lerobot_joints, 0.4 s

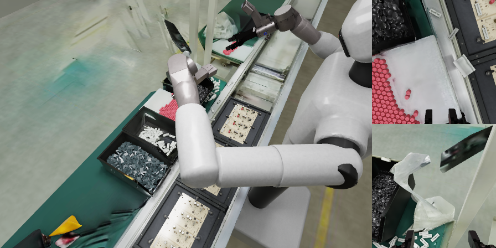R joints -7 58 22 -122 67 62 -3, 468 -334 236, 77 24 -59, 28 -96 -3, 70. L joints -93 33 95 -86 -22 31 -74, 454 69 154, -3 -26 -96, -96 29 -5, 21. Camera 180 570 829, 30 -51 -81, -86 -51 0
{"right_j1.pos": -6.9, "right_j2.pos": 57.7, "right_j3.pos": 21.6, "right_j4.pos": -122.4, "right_j5.pos": 66.9, "right_j6.pos": 61.8, "right_j7.pos": -2.5, "right_grip.pos": 100, "left_j1.pos": -93.2, "left_j2.pos": 33.1, "left_j3.pos": 94.7, "left_j4.pos": -85.6, "left_j5.pos": -21.7, "left_j6.pos": 31.2, "left_j7.pos": -74.3, "left_grip.pos": 29}

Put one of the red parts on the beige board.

{"right_j1.pos": -6.9, "right_j2.pos": 57.7, "right_j3.pos": 21.6, "right_j4.pos": -122.4, "right_j5.pos": 66.9, "right_j6.pos": 61.8, "right_j7.pos": -2.5, "right_grip.pos": 100, "left_j1.pos": -97.2, "left_j2.pos": 21.7, "left_j3.pos": 105.6, "left_j4.pos": -72.8, "left_j5.pos": -22.8, "left_j6.pos": 15.2, "left_j7.pos": -74.4, "left_grip.pos": 28}
